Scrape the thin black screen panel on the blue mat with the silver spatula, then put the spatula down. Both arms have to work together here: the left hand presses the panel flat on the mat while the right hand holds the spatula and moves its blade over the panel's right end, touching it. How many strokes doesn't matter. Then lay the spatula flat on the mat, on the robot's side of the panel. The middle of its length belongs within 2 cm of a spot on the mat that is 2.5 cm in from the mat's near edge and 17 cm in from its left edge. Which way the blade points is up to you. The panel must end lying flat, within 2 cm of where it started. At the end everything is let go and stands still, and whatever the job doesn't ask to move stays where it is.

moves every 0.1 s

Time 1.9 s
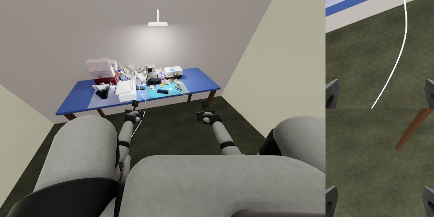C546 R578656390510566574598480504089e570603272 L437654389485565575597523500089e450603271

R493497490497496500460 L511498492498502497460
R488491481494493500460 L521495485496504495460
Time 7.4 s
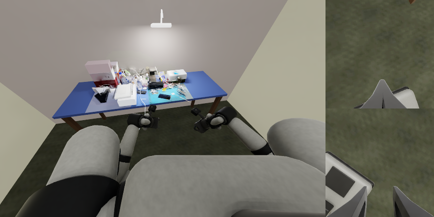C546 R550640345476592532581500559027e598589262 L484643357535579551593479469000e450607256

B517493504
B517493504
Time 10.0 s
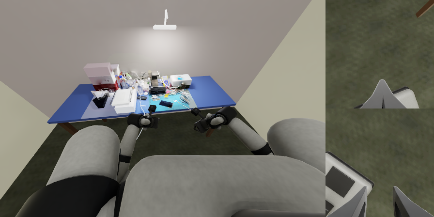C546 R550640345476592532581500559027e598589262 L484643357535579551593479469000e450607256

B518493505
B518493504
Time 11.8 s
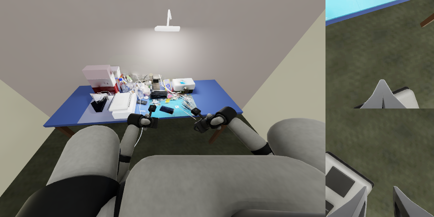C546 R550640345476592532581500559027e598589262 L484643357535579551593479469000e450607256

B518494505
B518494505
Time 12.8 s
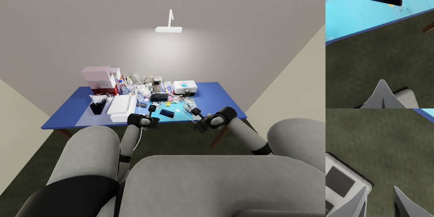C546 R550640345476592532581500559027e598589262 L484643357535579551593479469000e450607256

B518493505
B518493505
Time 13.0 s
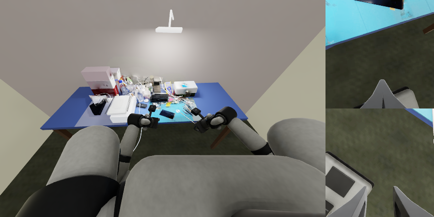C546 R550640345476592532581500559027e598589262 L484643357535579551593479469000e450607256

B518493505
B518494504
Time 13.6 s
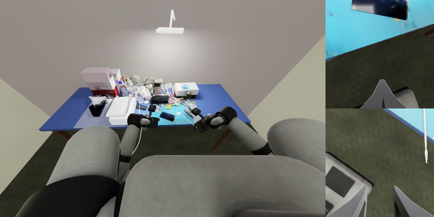C546 R550640345476592532581500559027e598589262 L484643357535579551593479469000e450607256

B518493504
B518493505
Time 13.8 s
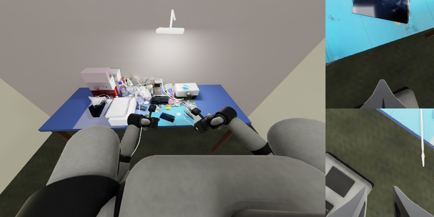C546 R550640345476592532581500559027e598589262 L484643357535579551593479469000e450607256

B518493505
B518493504
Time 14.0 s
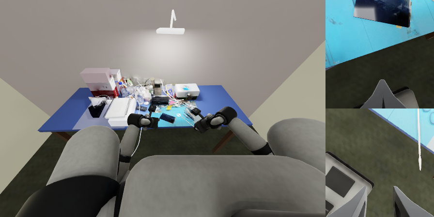C546 R550640345476592532581500559027e598589262 L484643357535579551593479469000e450607256

B518493504
B518493504
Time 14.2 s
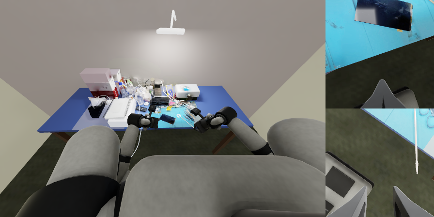C546 R550640345476592532581500559027e598589262 L484643357535579551593479469000e450607256

B517493505
B517493505
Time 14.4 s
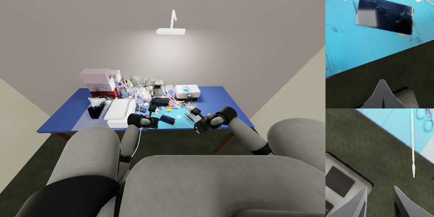C546 R550640345476592532581500559027e598589262 L484643357535579551593479469000e450607256

B517493504
B518494504
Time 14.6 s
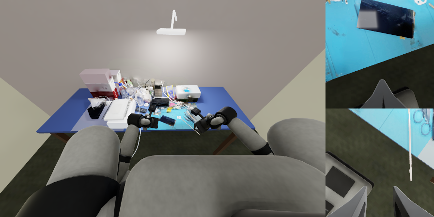C546 R550640345476592532581500559027e598589262 L484643357535579551593479469000e450607256

B518494504
B518494505
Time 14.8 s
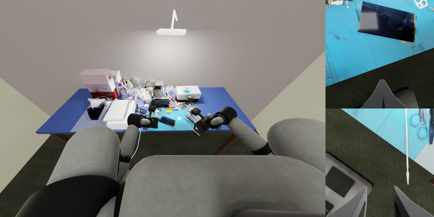C546 R550640345476592532581500559027e598589262 L484643357535579551593479469000e450607256

B518493505
B517493504
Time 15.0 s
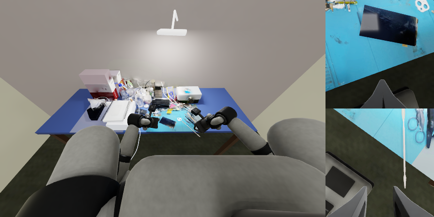C546 R550640345476592532581500559027e598589262 L484643357535579551593479469000e450607256

B517493504
B517493504
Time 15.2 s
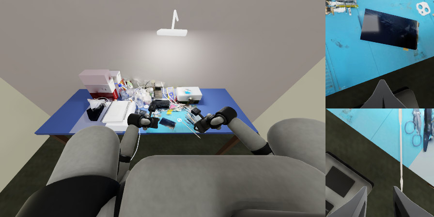C546 R550640345476592532581500559027e598589262 L484643357535579551593479469000e450607256

B518493505
B518493505
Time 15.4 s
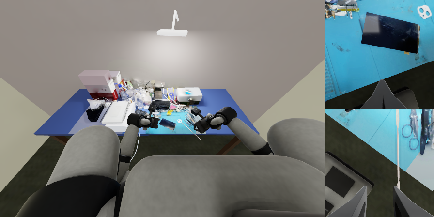C546 R550640345476592532581500559027e598589262 L484643357535579551593479469000e450607256

B518493504
B518493504
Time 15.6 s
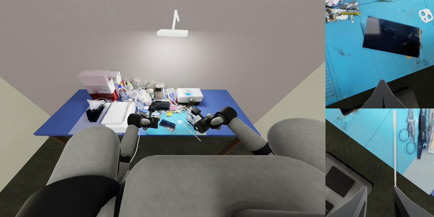C546 R550640345476592532581500559027e598589262 L484643357535579551593479469000e450607256

B517493504
B517493504
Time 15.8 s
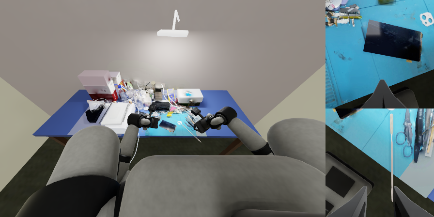C546 R550640345476592532581500559027e598589262 L484643357535579551593479469000e450607256

B517493505
B518493505
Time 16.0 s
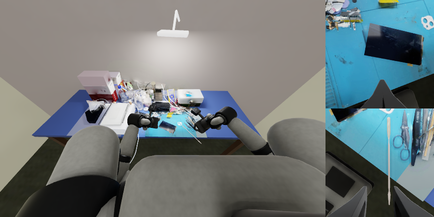C546 R550640345476592532581500559027e598589262 L484643357535579551593479469000e450607256

B518494504
B518494504
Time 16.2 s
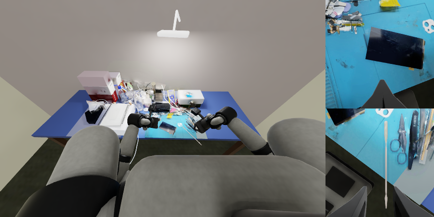C546 R550640345476592532581500559027e598589262 L484643357535579551593479469000e450607256

B513495503
B508496502
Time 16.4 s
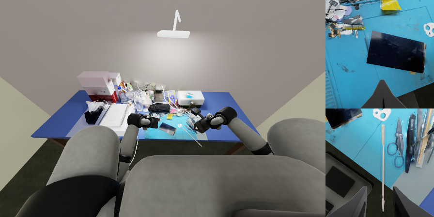C546 R550640345476592532581500559027e598589262 L484643357535579551593479469000e450607256

hold
hold
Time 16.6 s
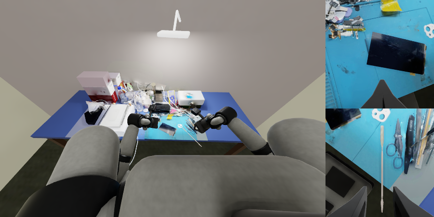C546 R550640345476592532581500559027e598589262 L484643357535579551593479469000e450607256

hold
hold
R500511501496499498489 L505510506497501498500
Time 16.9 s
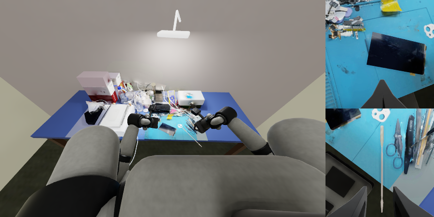C546 R550641345477592531581500559025e598589263 L484644357534579550593479469000e450607257

R500522501492499495489 L509519512495502497500
R501527502491500493495 L514524517494502495500
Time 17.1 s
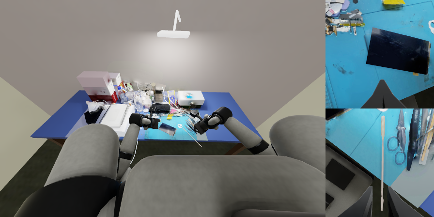C546 R550647345480595525580501560016e597588266 L485650359536581546592476470000e450606260

R500527505491500493500 L516523520495502495500
R500523505492500494500e490493526 L514520518496502496500
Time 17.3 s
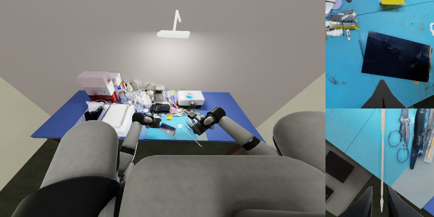C546 R551653345486597518580501560016e595588271 L488655363539582542591472470000e452605265

R500521505492500494500e490492526 L513519517496502496500
R499518506493500494500 L512518516496502496500
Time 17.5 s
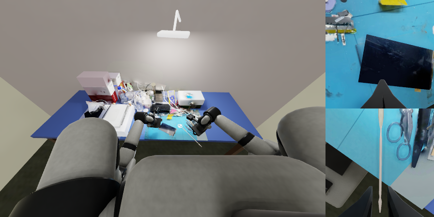C546 R551658345490599512580501559016e593586276 L490659365542582539590468470000e453604270

R496516505494500496500 L511515514496502497500
R497513503495500497500 L510511512498502497500
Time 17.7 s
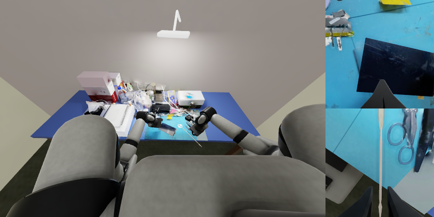C546 R551661345493599508581501559016e591586279 L492663368544583536589466470000e454603273

R499509502497500497500 L507506509
R498507502497500498500e495493513 L506506506499501498500
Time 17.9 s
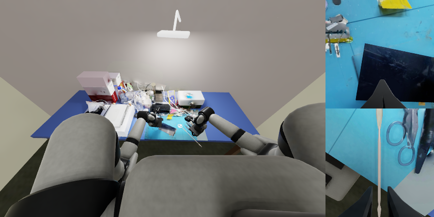C546 R551663345495600505581501559016e589586281 L492664369545582535589465470000e454602276

R497507501497499498500e496491514 L506507506
R498505504499500498500 L506505506498501499500
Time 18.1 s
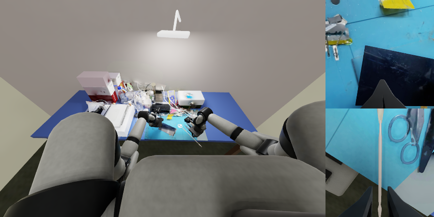C546 R552665345497600502581501559016e588584284 L493666370545583534588464470000e455601277

R497504505499500499500 L506504505
R496506502 L505504505499501498500
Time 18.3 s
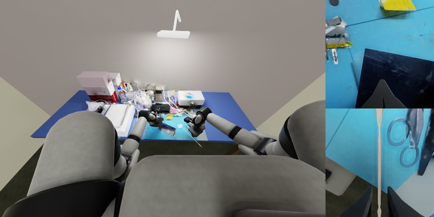C546 R551666345498600501581501559016e588584285 L493667371545583533588464471000e456600279

R497506502498499499500 L506505505
R497506503e494493512 L505505505499501499500
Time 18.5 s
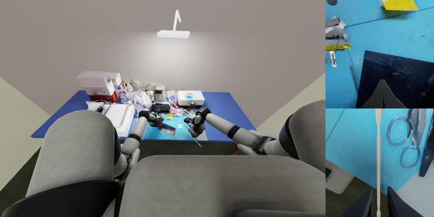C546 R552668345499600499581501559016e587583286 L494669371546583532588462471000e456600280

R496502503e497492510 L505501504
R497498504 L504499503
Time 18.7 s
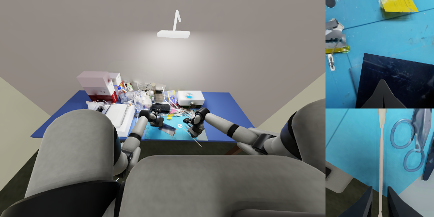C546 R551668345499600499580501560016e586582288 L495669372546583532588462471000e457599281

R498499503 L502499501
R498501501
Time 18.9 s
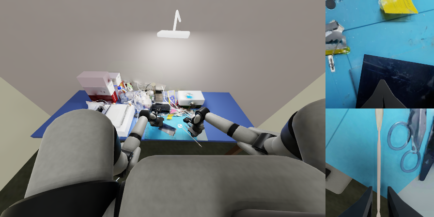C546 R551668346499600500580501560016e586582288 L495669372546583532588462471000e457599282

L502500500
R498500500 L502500500
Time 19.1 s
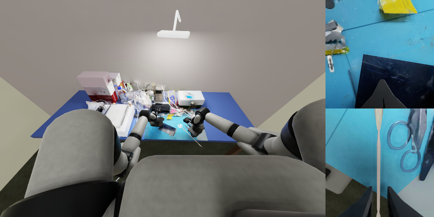C546 R551668346499600500580501559016e586582288 L495668372547582532588462471000e457599282

R498500500
hold
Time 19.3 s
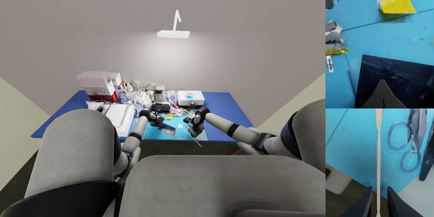C546 R551668346499600500580501560016e586582288 L495668372547582532587462470000e457599282

hold
R498503500
R498506501
